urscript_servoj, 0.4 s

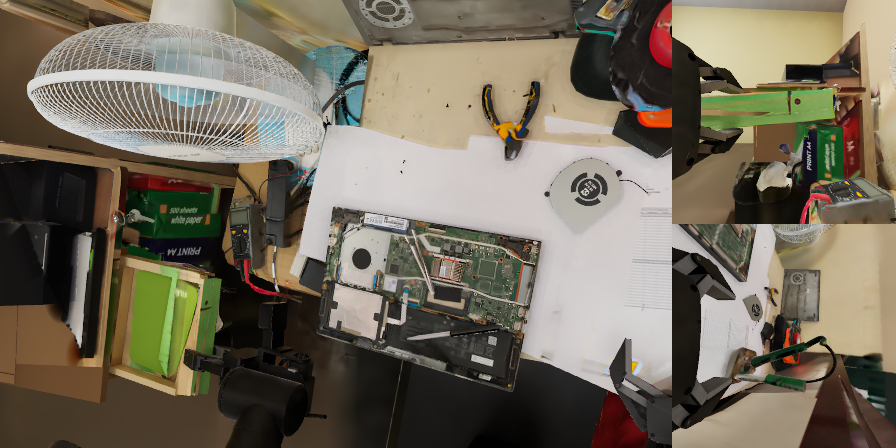R joints 54 -11 0 -116 -5 -16 4, 247 -223 104, 94 17 -29, 19 -98 2, 107. L joints 38 6 5 -94 3 52 83, -2 496 3, -5 100 -5, 0 -5 -100, 56. Camera 325 -144 855, -5 44 -90, 18 -88 -44
servoj([0.9405, -0.1871, 0.0001, -2.0319, -0.0795, -0.2757, 0.0666]) # right
rq_move(0) # right
servoj([0.6630, 0.0990, 0.0952, -1.6347, 0.0594, 0.9046, 1.4448]) # left
rq_move(122) # left

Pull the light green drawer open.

servoj([0.6648, 0.0812, 0.0782, -1.6437, 0.0516, 0.9097, 1.4623]) # left
rq_move(220) # left
